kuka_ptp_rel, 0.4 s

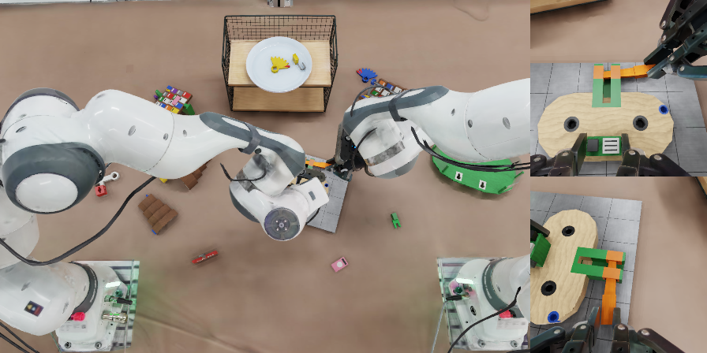R joints 38 18 11 -138 101 167 -131, 343 -140 37, 10 50 -86, 98 -19 1, 15. L joints -29 36 -42 -120 85 138 -115, 264 -41 50, 48 -16 -87, -31 -95 0, 35. Camera -41 28 1065, 32 2 -95, -1 -100 -3

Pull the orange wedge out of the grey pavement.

R: PTP_REL {A1 -0.06, A2 -0.42, A3 0.09, A4 -0.25, A5 -0.66, A6 0.01, A7 0.74}
R: GRIP(0.0)
L: PTP_REL {A1 0.14, A2 -0.50, A3 0.01, A4 -0.66, A5 -0.15, A6 -0.15, A7 -1.19}
L: GRIP(0.0)
